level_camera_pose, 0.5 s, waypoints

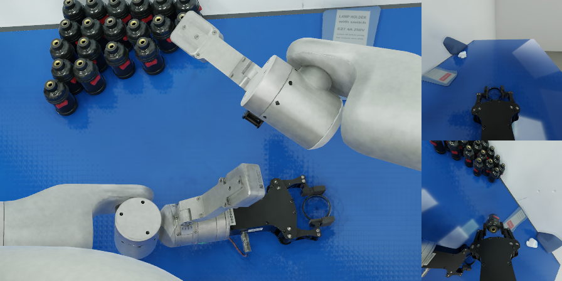R -69 729 435, -19 81 55, 63 -33 70, 39. L -11 829 301, 92 34 19, 19 4 -98, 39. Camera 861, -17 88 44, 98 19 0
R483682359481581555563467570039 L497707325592534519519504402039

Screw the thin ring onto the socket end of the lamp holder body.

R477680357481580556556462573000 L483702345590532531522529407000
